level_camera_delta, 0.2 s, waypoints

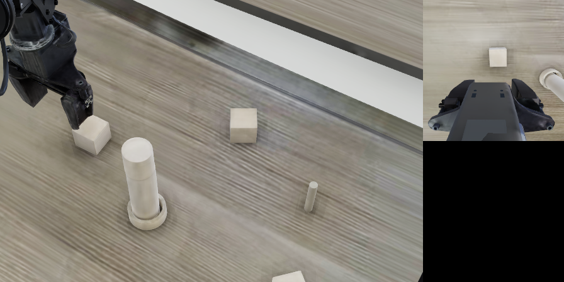R -159 501 431, 4 100 3, 86 -1 -52, 48. Camera 592, 0 80 61, 100 0 0

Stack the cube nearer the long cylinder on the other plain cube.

R517518515498497503500
